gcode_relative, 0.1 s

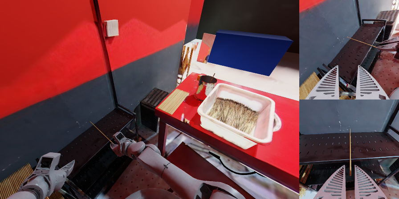R 499 264 -95, 51 60 -62, 77 -64 1, 24. L 306 417 62, 69 25 -68, 4 -95 -31, 54. Base. Camera 55 26 642, 78 0 -63, 0 -100 0

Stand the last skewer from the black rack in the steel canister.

T1 G91 G1 X2.2 Y1.9 Z-5.3 A0.0 B0.0 C0.0 S25.4
T2 G91 G1 X0.0 Y0.0 Z0.0 A0.0 B0.0 C0.0 S55.4
